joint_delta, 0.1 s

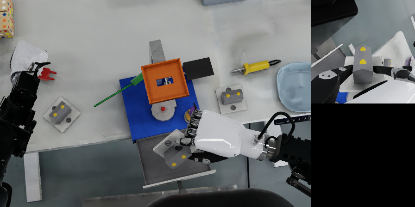R joints 45 -47 7 105 -113 -33 16, 264 -30 244, -20 71 -68, 41 69 60, 27, tips -15 120 192, -16 175 201, -26 128 150, -48 134 144, -69 139 137. L joints -54 17 -6 -30 120 1 5, 545 344 28, 0 1 -100, 96 -27 0, 31, tips 57 129 192, 60 183 201, 60 135 146, 80 139 136, 101 145 128. Camera 95 35 1181, 29 -1 -96, -5 -100 0

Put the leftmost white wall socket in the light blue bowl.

R493514493480471483506483t500500500 L500500500500500500500483t500500500i500500500
